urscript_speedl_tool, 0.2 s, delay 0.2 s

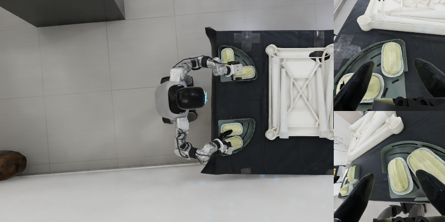R 299 1866 -195, 76 57 32, -4 54 -84, 77. L 356 1867 199, 78 63 5, 10 -4 -99, 77. Camera 1987, -4 100 -2, 100 4 0

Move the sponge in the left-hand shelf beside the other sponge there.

speedl(in_tool([0.000, 0.000, 0.000, 0.00, 0.00, 0.00]), a=5) # right
rq_move(0) # right
speedl(in_tool([-0.002, -0.001, 0.002, 0.00, 0.00, 0.00]), a=5) # left
rq_move(1) # left
